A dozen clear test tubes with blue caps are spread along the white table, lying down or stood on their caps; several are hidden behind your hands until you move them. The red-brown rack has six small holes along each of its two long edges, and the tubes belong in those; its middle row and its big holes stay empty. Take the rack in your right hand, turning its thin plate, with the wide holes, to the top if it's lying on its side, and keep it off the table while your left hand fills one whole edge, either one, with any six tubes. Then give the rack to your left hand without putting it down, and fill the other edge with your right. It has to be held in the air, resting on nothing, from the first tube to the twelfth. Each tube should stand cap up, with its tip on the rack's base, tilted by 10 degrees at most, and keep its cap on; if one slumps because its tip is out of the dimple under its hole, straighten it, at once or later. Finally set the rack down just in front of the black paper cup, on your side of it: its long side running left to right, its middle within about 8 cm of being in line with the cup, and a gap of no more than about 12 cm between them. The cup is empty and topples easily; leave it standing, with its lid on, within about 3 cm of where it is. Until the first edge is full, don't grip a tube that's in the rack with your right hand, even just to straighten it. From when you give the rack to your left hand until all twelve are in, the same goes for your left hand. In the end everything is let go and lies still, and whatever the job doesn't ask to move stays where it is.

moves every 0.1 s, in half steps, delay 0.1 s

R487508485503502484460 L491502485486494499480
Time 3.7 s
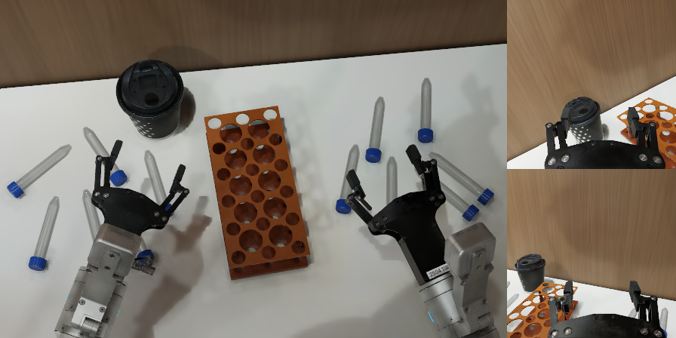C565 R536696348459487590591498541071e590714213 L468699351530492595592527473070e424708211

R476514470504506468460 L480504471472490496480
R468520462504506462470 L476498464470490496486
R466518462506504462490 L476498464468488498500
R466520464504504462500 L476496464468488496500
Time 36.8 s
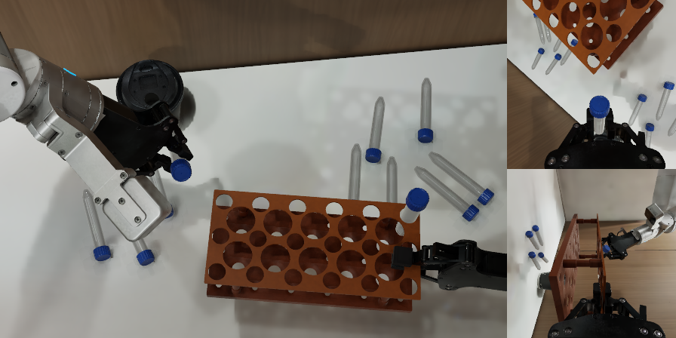C565 R534682314401500514500400500004e632671234 L480680340555583508431550447014e425620259

L565462480475482480490
L561464482475482480490
L563466480473482480490e516490503
L563468480473482482490e516488503
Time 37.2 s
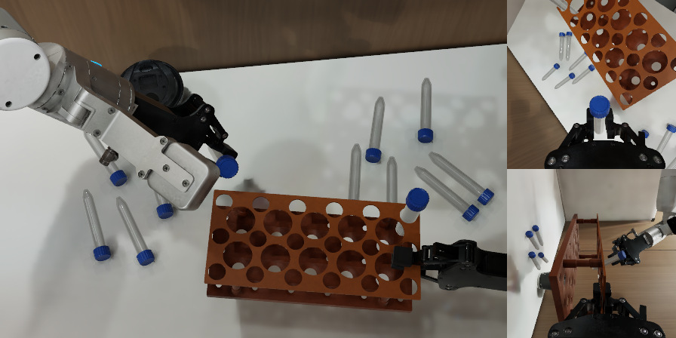C565 R534682314401500514500400500004e632671234 L493672336566575501448547429014e427619259

L557472482473482486490
L561470480473484482490
L563472480473484482490
L563476480471482484490
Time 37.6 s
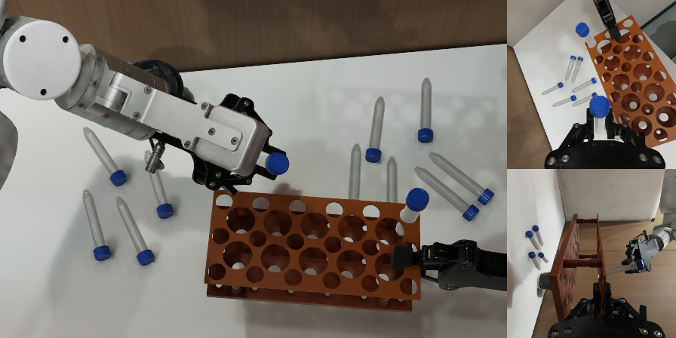C565 R534682314401500514500400500004e632671234 L506665332576565496465535413013e429618260

L563480480471484484490
L563480482471484484490
L539490488483490491490
L535496488487494491490
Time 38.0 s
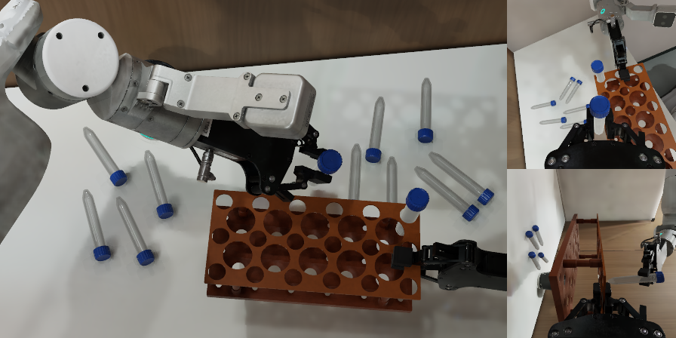C565 R534682314401500514500400500004e632671234 L517661329582557493478521405013e430619260

L539494490483490491490
L539496490481490491490
L527498492488494493490
L520504493490496495490
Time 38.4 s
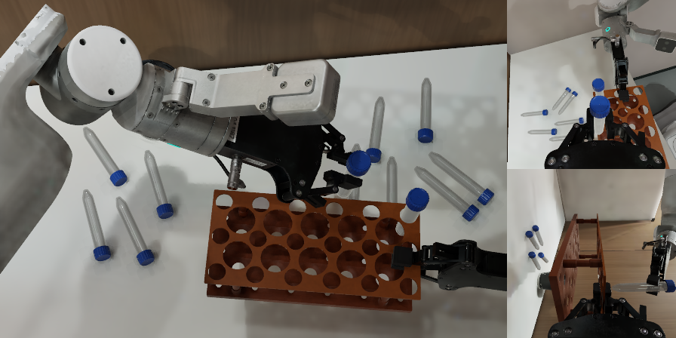C565 R534682314401500514500400500004e632671234 L523660327585552493485512402013e431620261

L520506495490496495490
L522506497490494495490
L520506495490496495490
L518504495492496495490
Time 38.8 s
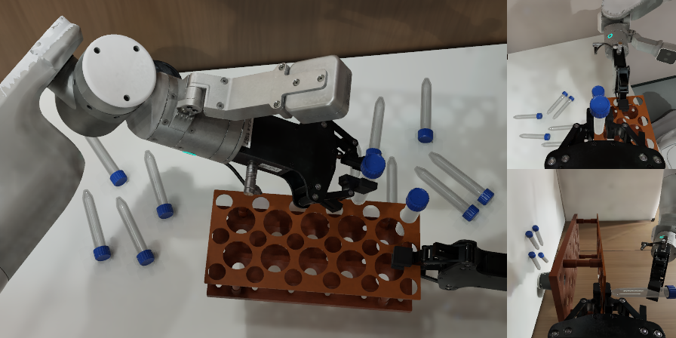C565 R534682314401500514500400500004e632671234 L527661327587549493489506401013e431621261

L516506497492496495490
L516504495490496495490
L512504499494496498490
L508502497
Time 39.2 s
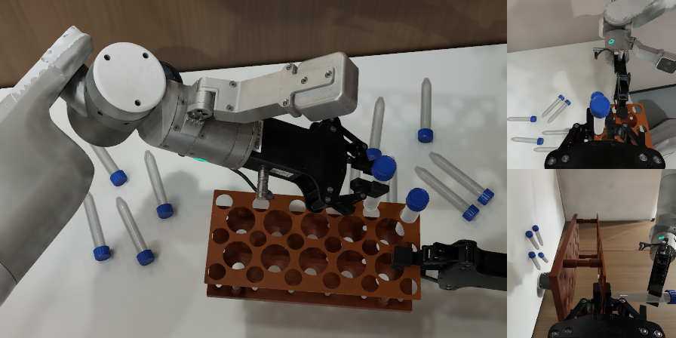C565 R534682314401500514500400500004e632671234 L529662327588547493492501400013e431622262

L504500498
hold
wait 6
L502508500
L500518500
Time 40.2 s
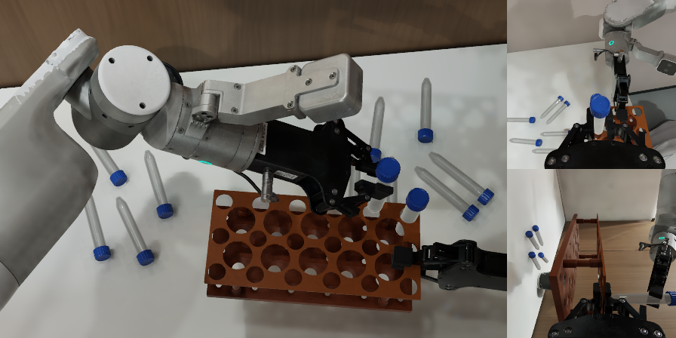C565 R534682314401500514500400500004e632671234 L530662326588547493492501400013e431622262

L500530500
L498538500
L498542500
L498540498
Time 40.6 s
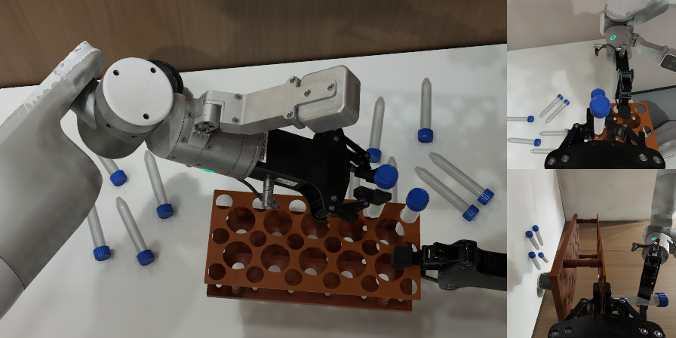C565 R534682314401500514500400500004e632671234 L530668327589546494492501400013e431624263

L500530498
L500524498
L498522500
L498522500
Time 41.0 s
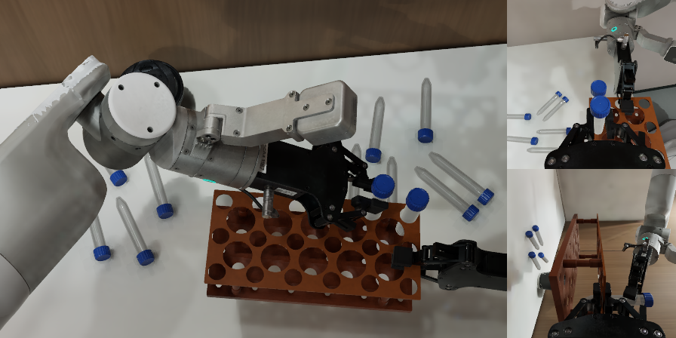C565 R534682314401500514500400500004e632671234 L530673327589546493492501400013e431627263

L498518500
L498518500
L498518500
L498520500
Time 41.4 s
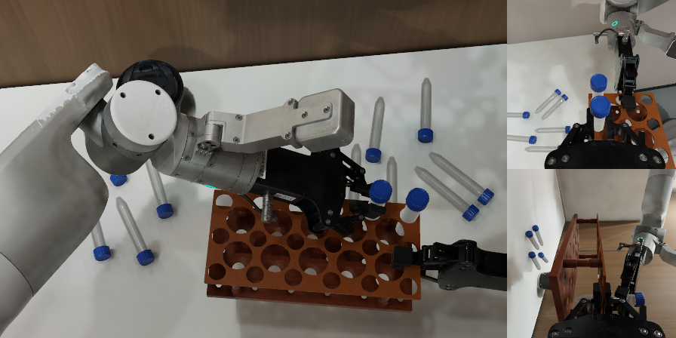C565 R534682314401500514500400500004e632671234 L530675327589546493492501400013e431628264

L500512500
L500508500500502500514
L498504500500500500513
L498504500500500500511
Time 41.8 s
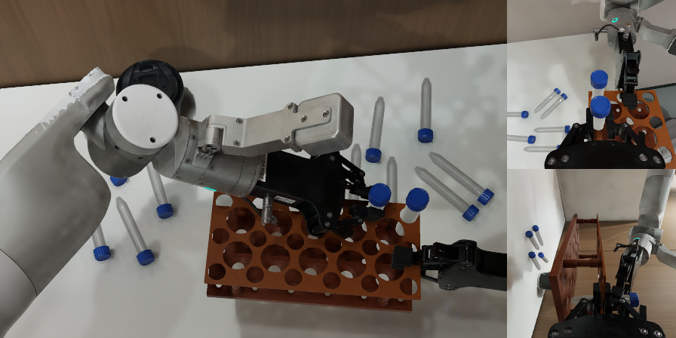C565 R534682314401500514500400500004e632671234 L530677327589546493492501400018e431629264

hold
hold
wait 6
L472500502
L444500504
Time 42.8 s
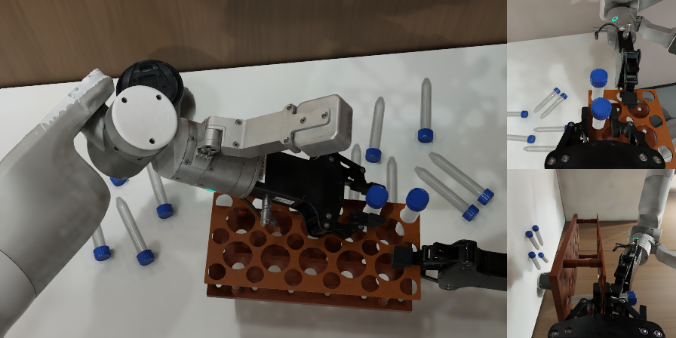C565 R534682314401500514500400500004e632671234 L529677326589546493491501400025e431629264

L432492506511508511500
L438484504525516518500
L441472508529518520500
L437476508527518520500
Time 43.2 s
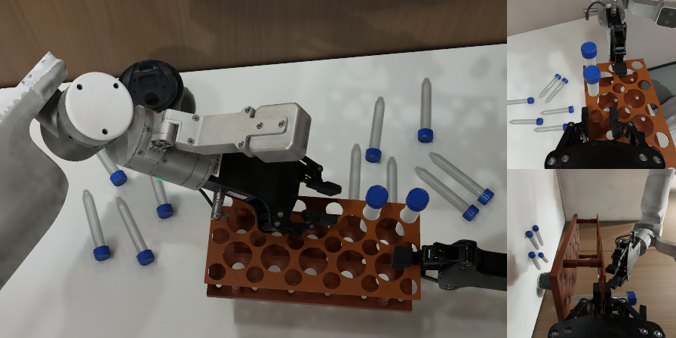C565 R534682314401500514500400500004e632671234 L516677327583554491482510402025e427626262

L435480508529516522500
L433484506529516522500
L432488504527518522500
L430494504527518524500
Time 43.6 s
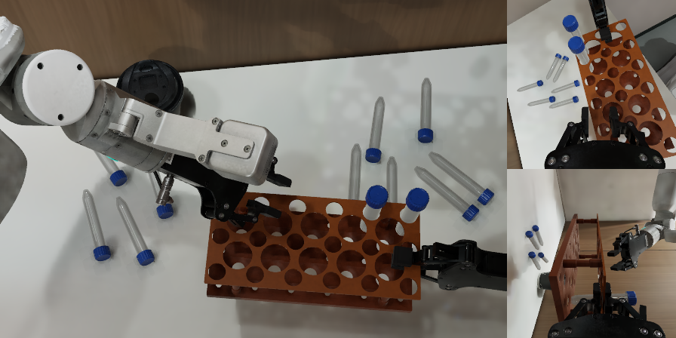C565 R534682314401500514500400500004e632671234 L503674328572569492467525409025e426619259

L429502508527516524500
L430506506525516524500
L460504503513508513500
L462508506513508513500
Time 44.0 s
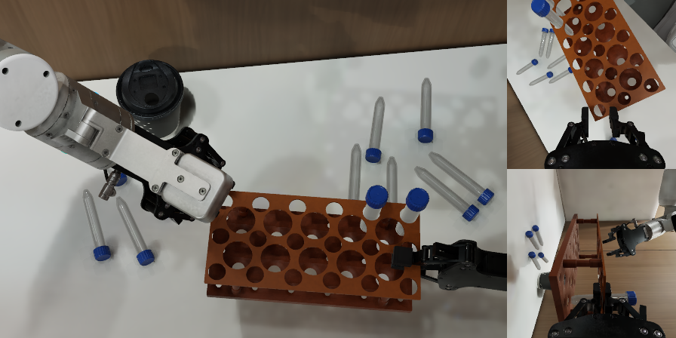C565 R534682314401500514500400500004e632671234 L488676329559581498451533419025e423614255

L445522507521514521500
L458514505515510515500
L460516503513508515500
L447530509517512521500
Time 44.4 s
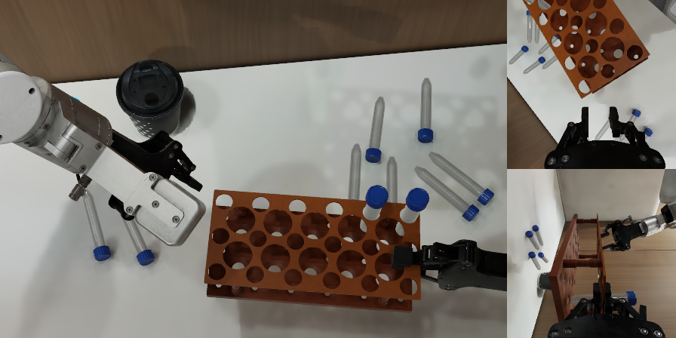C565 R534682314401500514500400500004e632671234 L478681330548588504440535428025e421612253

L458522505513510515500
L462526506513510515500
L453538509515512521500
L462534506511510519500e482512495
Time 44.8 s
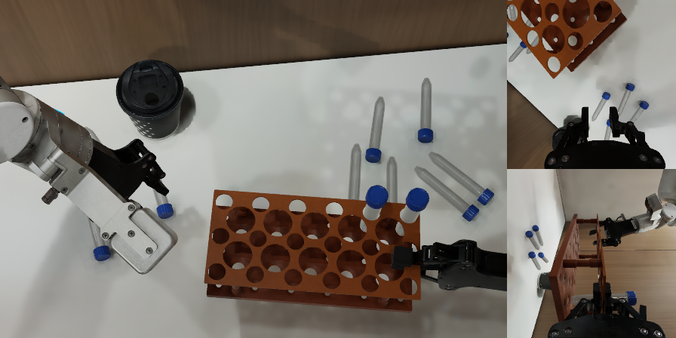C565 R534682314401500514500400500004e632671234 L468688332535593510430533437025e419612251

L464536506511510517500e480518497
L465546508513512517500
L468546506511510517500
L468552506509510519500
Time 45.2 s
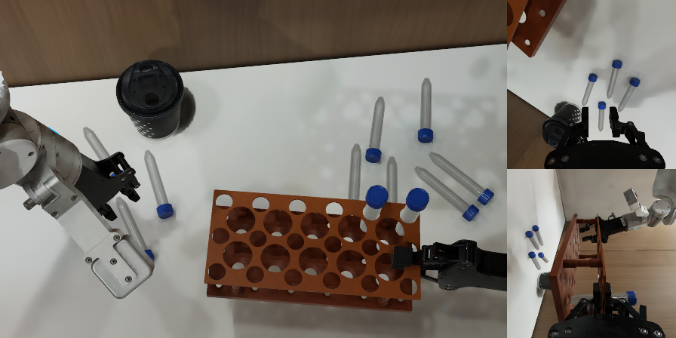C565 R534682314401500514500400500004e632671234 L461695334525596515422529445025e417614251

L465558508509510521500e488532507
L468560506507510520500e485540509
L480560505505512518500
L482564507505512518500
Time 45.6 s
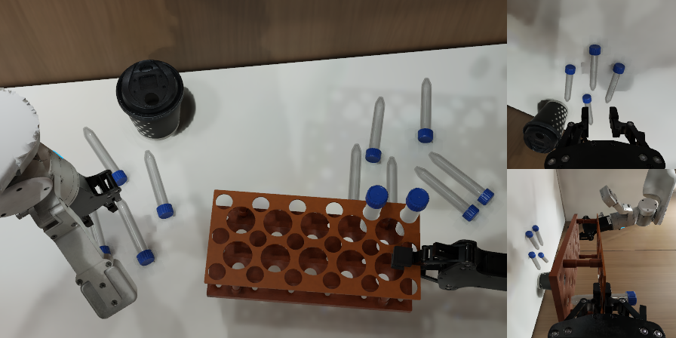C565 R534682314401500514500400500004e632671234 L452707336510597520414519453025e416619252

L482564507505512518500
L488544503501508512500e499532510
L496536502499506510500e499534512
L500536506501506508500
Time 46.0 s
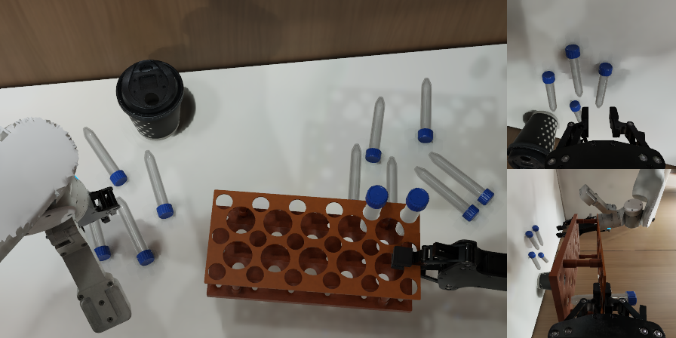C565 R534682314401500514500400500004e632671234 L448718338499597522409509460025e417624256

L500536504501506508500
L500528504499504508500
L498522504500502506500
L498518504502502504500e500518504
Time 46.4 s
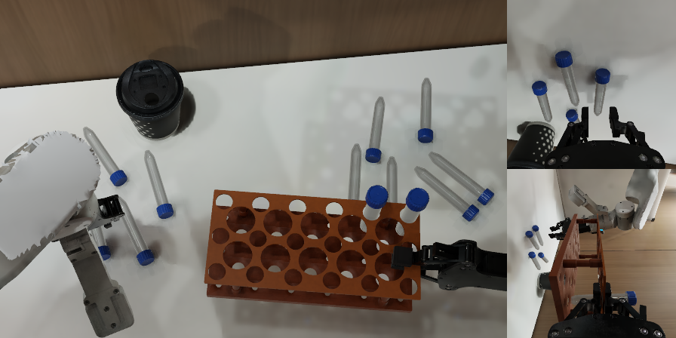C565 R534682314401500514500400500004e632671234 L448724338494597523407503463025e418628258

L498516502502502504500e496520502
L502514500500502502500
L504514502500504502500
L502512504500504504500
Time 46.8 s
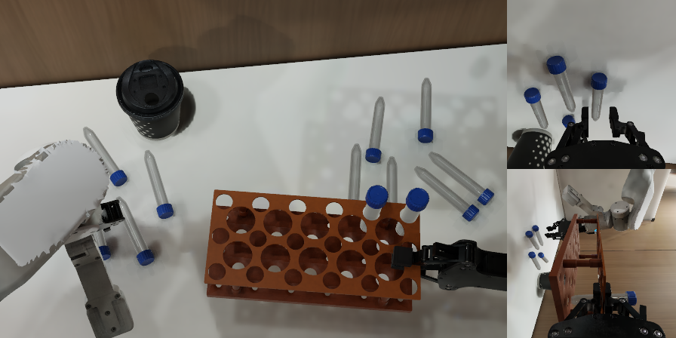C565 R534682314401500514500400500004e632671234 L447727338492597523406501465025e419630258

L502508502
L500504500
hold
hold
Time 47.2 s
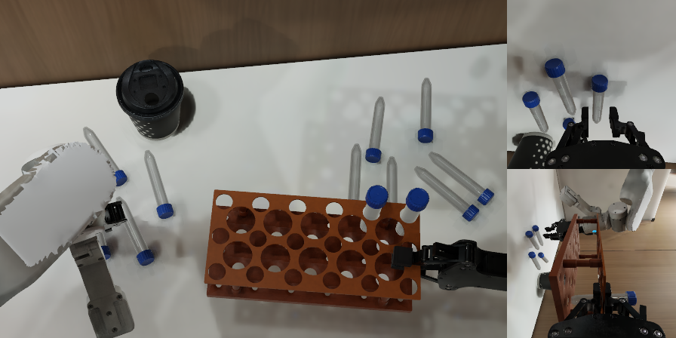C565 R534682314401500514500400500004e632671234 L447728339491597523406499466025e420631259

hold
L500514502502502500500
L498528502502504500500
L496536500
L496534504498502500500
L500528504
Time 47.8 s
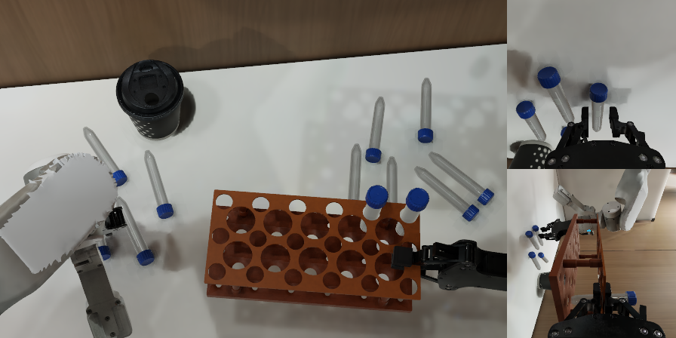C565 R534682314401500514500400500004e632671234 L446734339491597524405499468025e420634260

L500522502
L500512502500500500475e496516500
L500504502500500500475e494510498
L504500500500500498485
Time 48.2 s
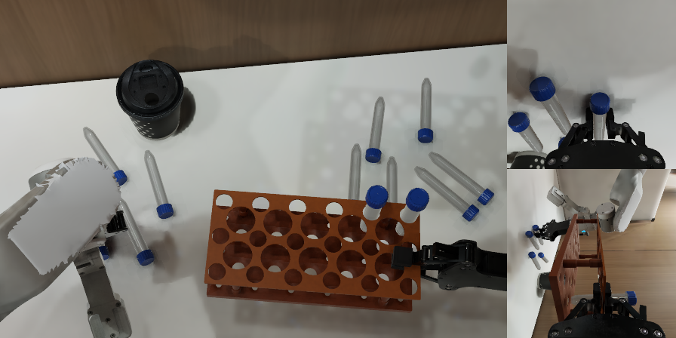C565 R534682314401500514500400500004e632671234 L446737340491597523405499469013e420637260

L504498500500500498488
L502498500500500498488
L504498500500500498488
L502486500
L502472500
L500446504
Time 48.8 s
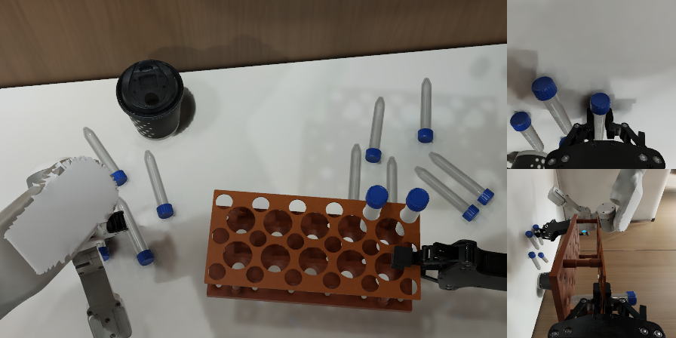C565 R534682314401500514500400500004e632671234 L446736339492597523405499469013e420636260

L502430504
L502452506
L502482504
hold
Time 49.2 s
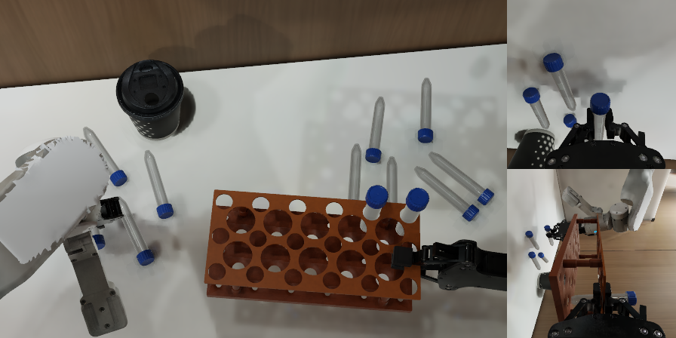C565 R534682314401500514500400500004e632671234 L446727340492597523405500469013e419632259

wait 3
L514468507499490490490
L527438512497480478490
L539422523498476472490
L543428519496476470490
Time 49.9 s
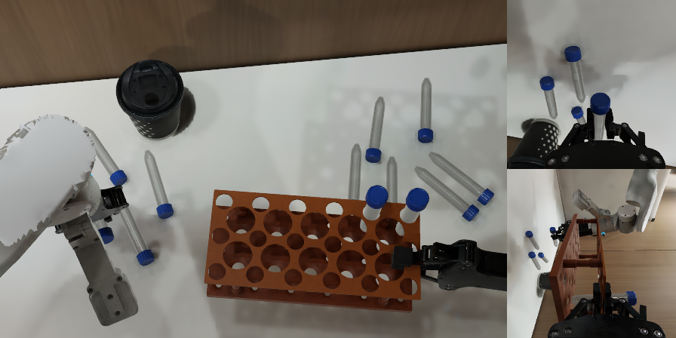C565 R534682314401500514500400500004e632671234 L451718341503598520410511458013e419630258

L547430515496480470490
L547430513494480470490
L549432511492480469490
L552434509492482469490
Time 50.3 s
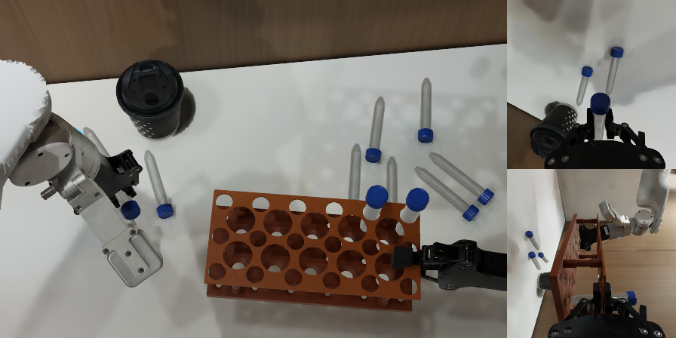C565 R534682314401500514500400500004e632671234 L462704342522596516422527444013e419628258

L552436505490482469490
L550436503488482469490
L552440499488484469490e512486503
L552444497486486469490e512484503
